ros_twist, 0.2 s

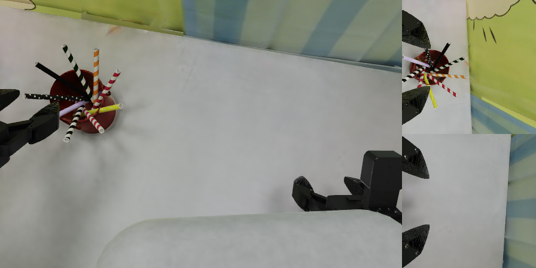R 267 -165 99, 47 17 -86, 21 -97 -8, 77. L 274 326 228, 65 -13 -75, -9 -99 9, 64. Camera 157 37 887, 18 4 -98, 22 -98 0

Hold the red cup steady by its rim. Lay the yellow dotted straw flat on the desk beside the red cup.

right_twist: {linear: {x: 0.004, y: 0.058, z: 0.012}, angular: {x: 0.09, y: 0.13, z: 0.06}}
right_gripper: {position: 0.075}
left_twist: {linear: {x: 0.012, y: 0.005, z: -0.010}, angular: {x: -0.02, y: 0.22, z: 0.17}}
left_gripper: {position: 0.059}
